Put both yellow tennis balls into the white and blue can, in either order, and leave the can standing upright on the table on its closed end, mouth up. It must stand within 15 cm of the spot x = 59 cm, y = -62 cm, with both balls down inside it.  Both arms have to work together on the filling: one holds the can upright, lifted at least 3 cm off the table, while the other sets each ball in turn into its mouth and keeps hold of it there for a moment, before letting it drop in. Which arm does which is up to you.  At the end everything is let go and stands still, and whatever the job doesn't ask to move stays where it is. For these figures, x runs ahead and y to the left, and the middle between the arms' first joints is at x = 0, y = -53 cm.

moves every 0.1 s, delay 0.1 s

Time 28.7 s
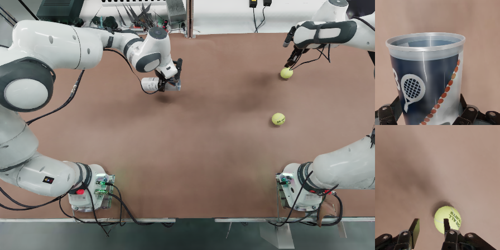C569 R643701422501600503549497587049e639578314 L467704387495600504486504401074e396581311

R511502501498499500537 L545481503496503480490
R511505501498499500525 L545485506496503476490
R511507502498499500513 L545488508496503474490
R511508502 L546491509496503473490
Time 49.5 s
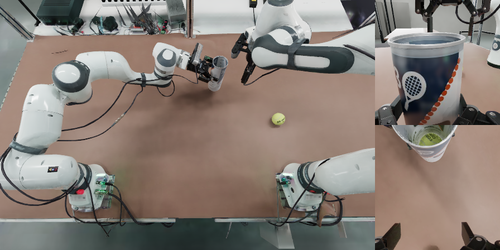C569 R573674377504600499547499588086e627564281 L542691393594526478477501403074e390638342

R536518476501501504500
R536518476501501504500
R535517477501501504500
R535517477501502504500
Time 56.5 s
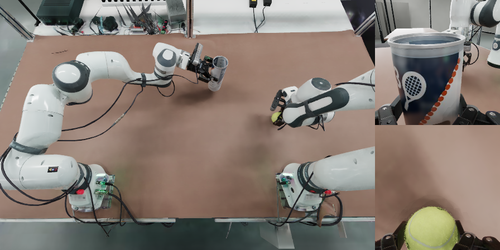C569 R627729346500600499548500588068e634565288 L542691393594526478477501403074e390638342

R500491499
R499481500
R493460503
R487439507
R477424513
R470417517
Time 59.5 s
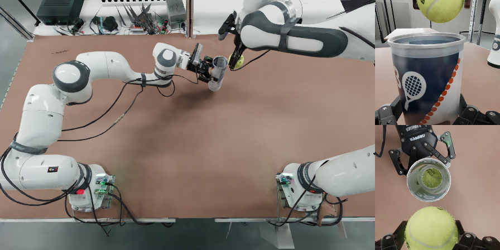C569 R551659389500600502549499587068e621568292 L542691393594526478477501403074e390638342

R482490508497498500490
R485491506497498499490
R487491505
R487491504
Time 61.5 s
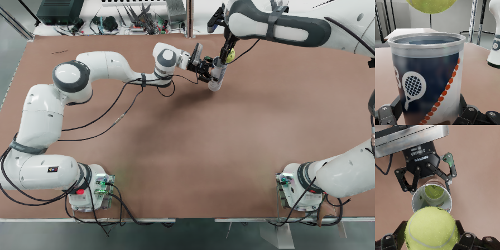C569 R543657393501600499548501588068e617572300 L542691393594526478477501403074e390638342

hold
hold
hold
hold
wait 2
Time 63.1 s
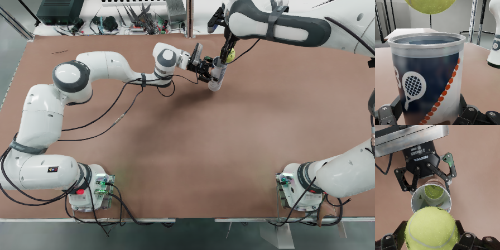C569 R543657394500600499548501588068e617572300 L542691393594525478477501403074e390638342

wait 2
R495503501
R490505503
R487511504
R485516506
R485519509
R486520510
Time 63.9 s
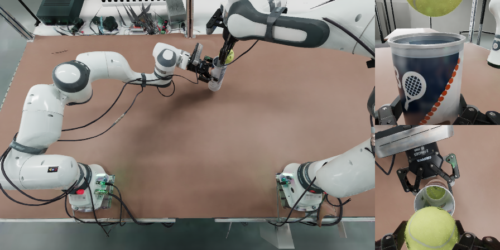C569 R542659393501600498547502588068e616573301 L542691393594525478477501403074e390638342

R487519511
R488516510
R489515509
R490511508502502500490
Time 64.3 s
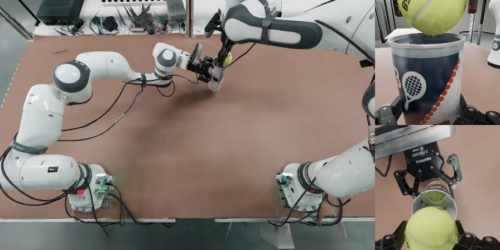C569 R541663394500600497546502589068e616574303 L542691393594525478477501403074e390638342

R491512507502502500490
R491513507502502500490
R492511506502502500490
R492510505502502500490
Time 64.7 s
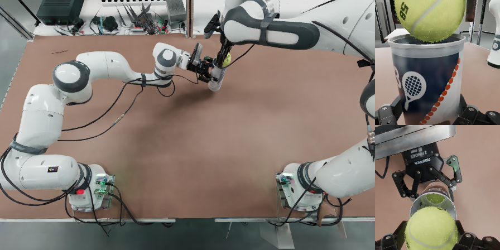C569 R540664394500600498546502589068e615574303 L542691393594525478477501403074e390638342

R492508505502502500490
R493507505502502500490
R493507505502502500490
R493507505502502500490
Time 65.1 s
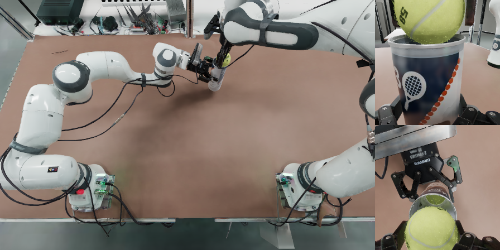C569 R540665394500600498546502589068e615575304 L542691393594525478477501403074e390638342

R494506504
R496505503
R498502502
R500500502
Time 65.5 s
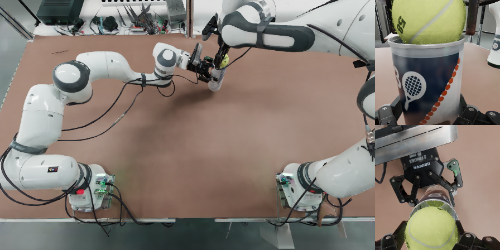C569 R538667395500600499547501588068e614575304 L542691393594525478477501403074e390638342

R501498502500501500518
R501497502500501500518
R500497501500500500518
R499498500500500500514
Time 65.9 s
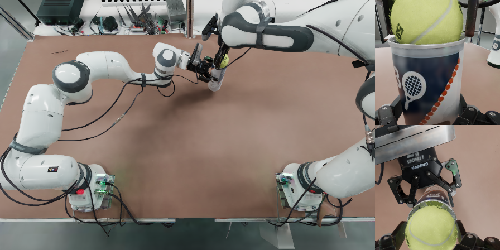C569 R538667396500600500548500588084e614575304 L542691393594525478477501403074e390638342

hold
hold
hold
hold
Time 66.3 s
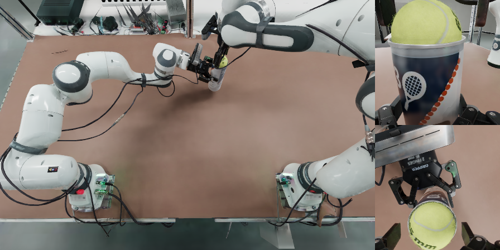C569 R538666395500600499548500588086e614575304 L542691393594525478477501403074e390638342

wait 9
R500490500
R500480500
R500471500
R500465500
R500470499500500500460
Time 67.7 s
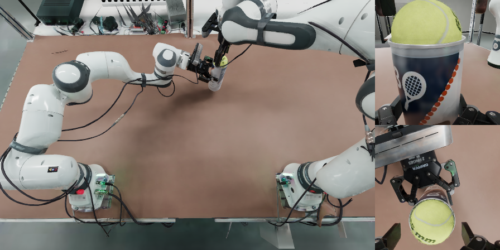C569 R538661396501600499548500588086e614575304 L542691393594525478477501403074e390638342

R500476498500500501460
R499485497500499501460
R499492497500499501460
R499495496500499501460
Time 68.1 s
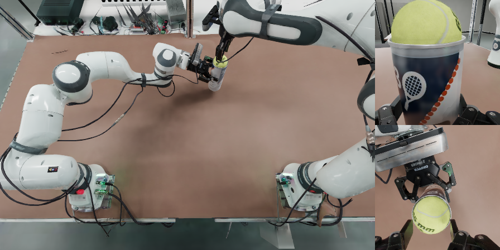C569 R538656396501600500548500587045e614575303 L542691393594525478477501403074e390638342

R499496496499499501460
R500496497499499501469
R500496497500499501484
R499496497500499501495
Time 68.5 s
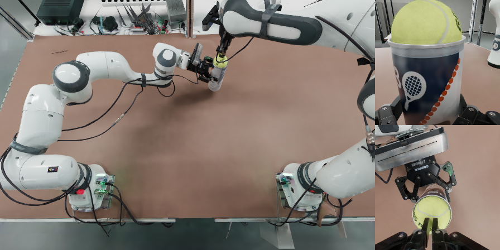C569 R538656396501600500548500588000e614575303 L542691393594525478477501403074e390638342

R499496497
R499497497
R500499497
R500500497
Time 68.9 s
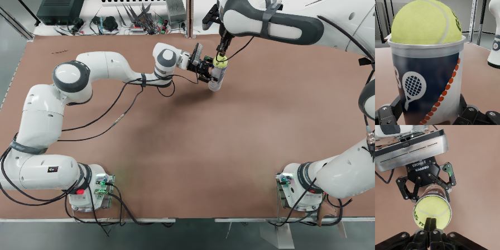C569 R538655396501600500548500588000e614575303 L542691393594525478477501403074e390638342

R500501498
R500502498
R500502498
R501506499
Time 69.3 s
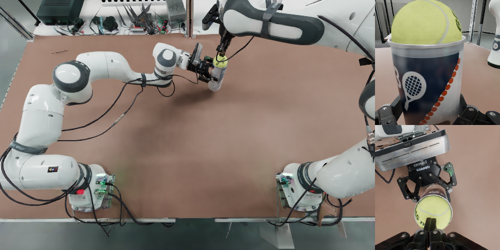C569 R538655395500600500548500588000e614574303 L542691393594525478477501403074e390638342

R501509500
R501511501
R500512502
R499511504
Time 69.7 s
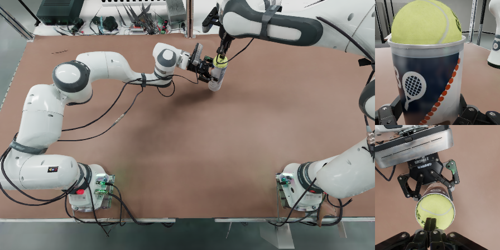C569 R539657394501600498547501588000e614574303 L542691393594525478477501403074e390638342

R499510504
R499512504
R499514504 L501498499
R499514504 L501498499
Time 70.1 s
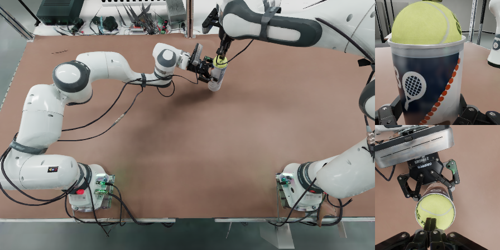C569 R538658394501600499547501588000e614574303 L542691393594526478477501403074e390638342

R499512505 L501498499
R499507506
R498504508 L499502500
R498502508 L499503500
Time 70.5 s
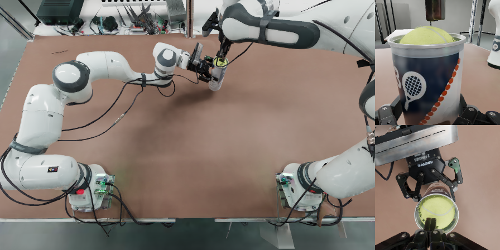C569 R539661393501600498547501588000e614574303 L542690393594525478477501403074e390638342

R498502508 L499503500
R498502507 L499502500
R499502505 L499502500
R499502503 L499502500
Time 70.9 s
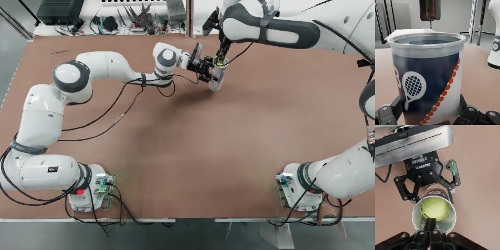C569 R539661395500600499548500588000e615574303 L542690393594525478477501403074e390638342

R499502502 L499502500
R498502501 L499502500
R499501501
hold
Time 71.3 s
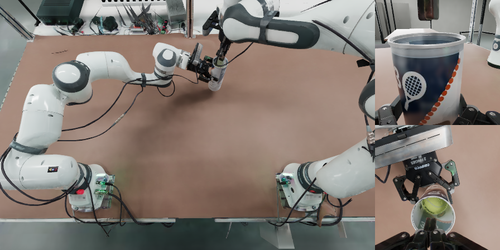C569 R538661395500600499548501588000e615575303 L542691393594525478477501403074e390638342

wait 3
L500503499
L500506499
L500507499
L501509499
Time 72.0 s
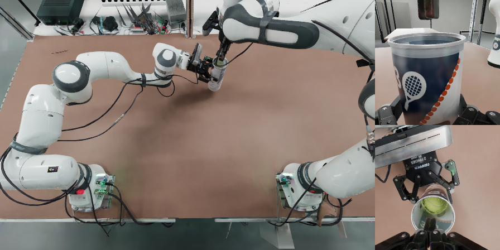C569 R538661395500600499548501588000e615575303 L542692394594526478477501403074e390638342

L502510499
L502510499
L503511498
L504511498
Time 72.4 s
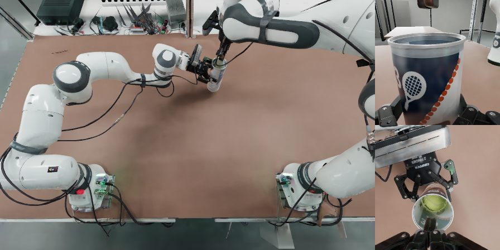C569 R538661395500600500548500588000e615575303 L541694394594527478477501403074e390639342

L505511498
L505512499
L505512500e509507498
L506512500e509506498
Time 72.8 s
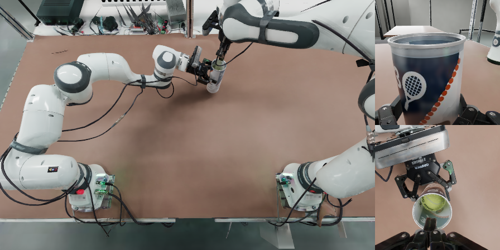C569 R538661396500600500548501588000e615575303 L540696393594527478477500403074e390640342

L506511501
L507510502
L507508503
L507508503
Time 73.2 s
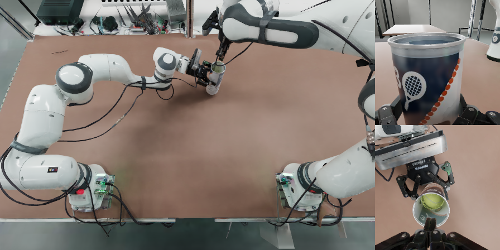C569 R538661396500600500548501588000e614575303 L540700392593528478477500403074e391640342

L507509504500499497490
L507509503500499497490
L508510503500499497490
L508511503500499497490
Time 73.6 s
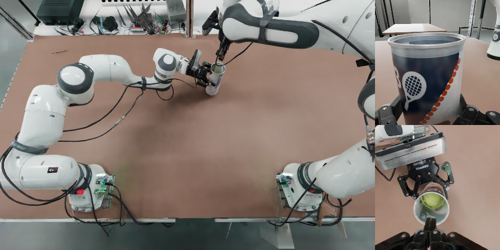C569 R538661396500600500548501588000e614575303 L540702392593528478477500403074e391641342

L508510504500499497490
L508511504500499497490e514507497
L508511504501499497490e514507496
L507512503501500497490
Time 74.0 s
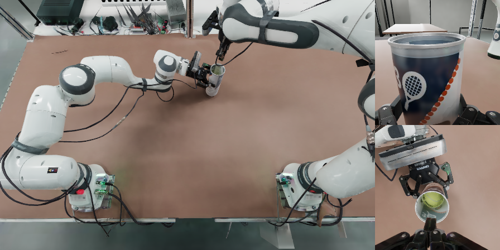C569 R538661395500600500548501588000e614575303 L540704393594526478477499403074e392642342

L507512503
L506514503
L506516503
L500500500500500500490
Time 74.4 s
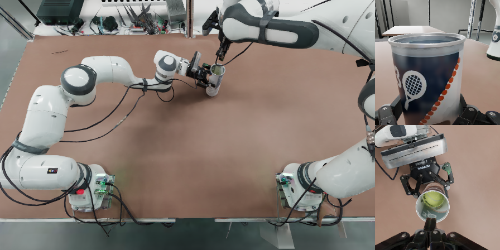C569 R538661395500600499548501588000e614575303 L540704393594526477476499403074e393642342

hold
hold
hold
L500500500500500500514
L500500500500500500511
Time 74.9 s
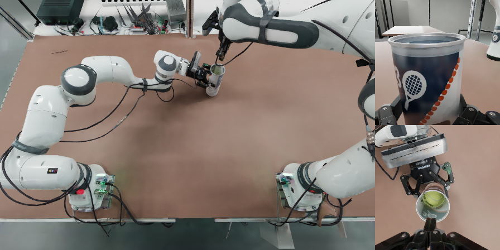C569 R538661395500600499548501588000e614575303 L540704393594525477477499403074e393642342

L500500499501500500511
L501501499501501500507
L501502498
L501503498
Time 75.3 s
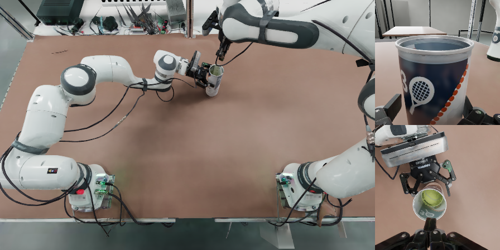C569 R538661395500600499548501588000e614575303 L540703393594525477476499403085e393642342

L501502499
hold
hold
hold
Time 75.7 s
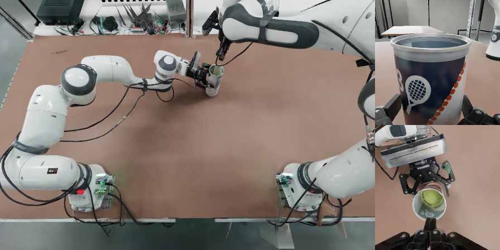C569 R538661395500600500547500588000e614575303 L540704392594526476476499403085e393642342

hold
R504499498500500500540 L498499501
R508498495500500500540 L495499500
R514496492500500500540 L490498501
R521494488500500500540 L486496502
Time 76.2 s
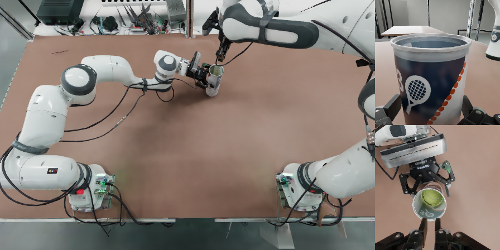C569 R538661395500600499547500588025e615574303 L540704393594526476476500403085e393642342

R527492485500500500540 L478493504
R531491482500500501540 L472490503
R530492481500500501537 L467485502
R526493482500500502525 L466482500
